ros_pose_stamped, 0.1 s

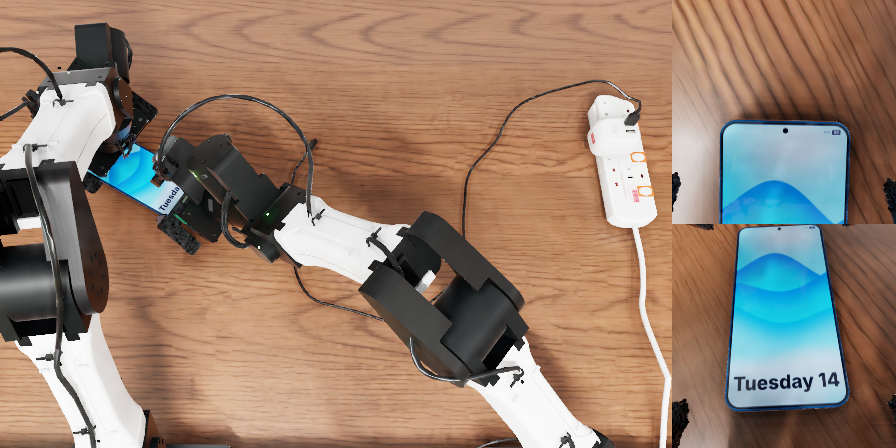R 370 240 41, 39 67 -63, 86 -51 0, 95. L 436 360 46, 19 35 -92, 86 -50 -1, 94. Camera 23 25 889, 34 0 -94, 1 -100 0
right_pose: {position: {x: 0.3705, y: 0.2399, z: 0.0415}, orientation: {x: -0.784, y: -0.446, z: -0.374, w: 0.216}}
right_gripper: {position: 0.0950}
left_pose: {position: {x: 0.4362, y: 0.3600, z: 0.0459}, orientation: {x: -0.849, y: -0.487, z: -0.174, w: 0.108}}
left_gripper: {position: 0.0944}

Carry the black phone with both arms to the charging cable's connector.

right_pose: {position: {x: 0.3716, y: 0.2429, z: 0.0425}, orientation: {x: -0.779, y: -0.450, z: -0.378, w: 0.219}}
left_pose: {position: {x: 0.4389, y: 0.3609, z: 0.0476}, orientation: {x: -0.847, y: -0.490, z: -0.177, w: 0.107}}
